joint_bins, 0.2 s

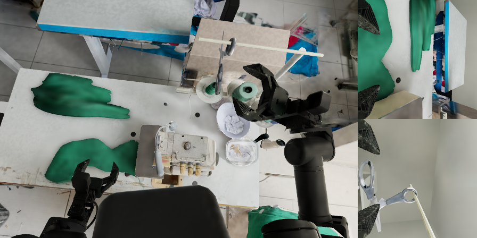R joints 11 -35 -14 -113 -55 2 63, 409 -203 543, 38 87 32, 92 -40 1, 95. L joints 48 13 -2 -118 8 9 0, 274 219 118, 81 -13 -58, -14 -99 2, 95. Camera 142 -8 1080, 29 -9 -95, -5 -100 8

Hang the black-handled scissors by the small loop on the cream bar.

134 127 122 127 125 128 131 255 128 128 128 128 128 128 128 255
